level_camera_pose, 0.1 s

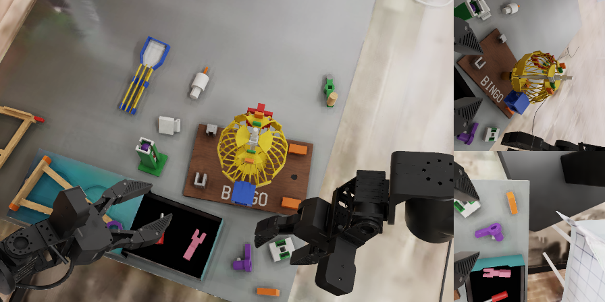R 93 910 124, -43 89 -16, -86 -35 37, 72. L -125 830 193, 68 57 47, 57 0 -82, 61. Camera 1013, 0 94 33, 100 0 0
R523728281457589484414465537072 L469707298568557547557500418061

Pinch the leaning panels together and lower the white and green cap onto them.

R525735280477596486403477504072 L469707298568557547557500418062
